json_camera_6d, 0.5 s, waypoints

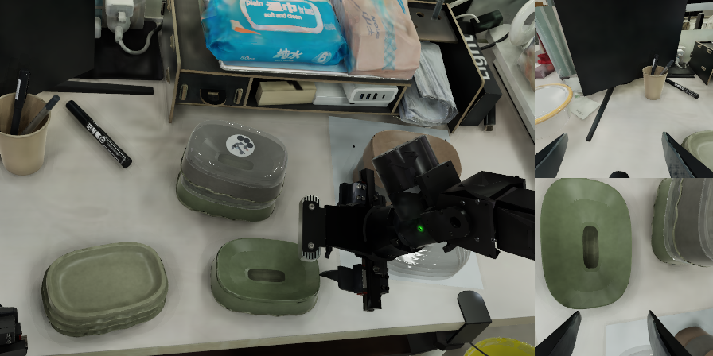R 78 90 869, -55 26 79, 3 -95 32, 59. L -324 109 647, -31 -70 64, 93 -8 37, 88. Camera 772, 21 -61 -76
{"right": {"position": [0.078, 0.090, 0.869], "rotation": [-0.833, -0.200, -0.515, 0.027, -0.945, 0.325], "gripper": 0.059}, "left": {"position": [-0.324, 0.109, 0.647], "rotation": [0.212, -0.708, -0.673, 0.925, -0.077, 0.372], "gripper": 0.088}}

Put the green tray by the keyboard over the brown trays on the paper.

{"right": {"position": [0.024, 0.092, 0.857], "rotation": [-0.865, -0.156, -0.477, 0.048, -0.972, 0.230], "gripper": 0.051}, "left": {"position": [-0.324, 0.109, 0.647], "rotation": [0.212, -0.708, -0.674, 0.925, -0.076, 0.371], "gripper": 0.088}}
